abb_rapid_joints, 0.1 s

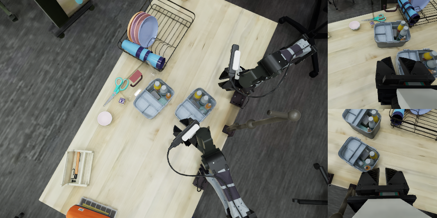R joints 57 38 56 -77 25 34, 151 -161 214, 61 18 -77, 28 -96 0, 20. L joints -40 40 38 -36 -16 -11, 237 115 194, 76 -28 -58, -35 -94 -1, 29. Camera 239 257 1244, 9 -16 -98, -90 -45 -1
T_ROB_R: MoveAbsJ [57.4,37.8,56.4,-76.9,25.1,34.2], vmax, fine, tool0;
T_ROB_R: g_MoveTo 20.2;
T_ROB_L: MoveAbsJ [-39.7,39.7,38.3,-35.9,-15.5,-11.4], vmax, fine, tool0;
T_ROB_L: g_MoveTo 29.2;

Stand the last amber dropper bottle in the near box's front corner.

Stop;
